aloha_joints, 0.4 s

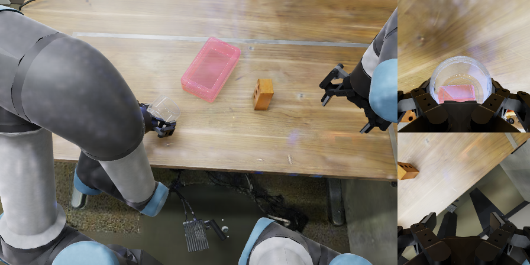R joints -204 -115 117 -89 -91 18, 323 -249 302, -5 1 -100, -66 -75 3, 85. L joints -205 -62 153 -224 -97 -172, 434 163 53, 56 -40 -73, 58 81 0, 82. Camera -11 48 896, 42 0 -91, 4 -100 2
[-3.570, -1.080, 2.674, -3.907, -1.699, -3.003, 0.97, -3.555, -2.016, 2.044, -1.546, -1.582, 0.315, 1.00]

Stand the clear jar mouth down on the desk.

[-3.562, -0.946, 2.679, -4.082, -1.706, -3.011, 0.50, -3.555, -2.016, 2.044, -1.546, -1.582, 0.315, 1.00]
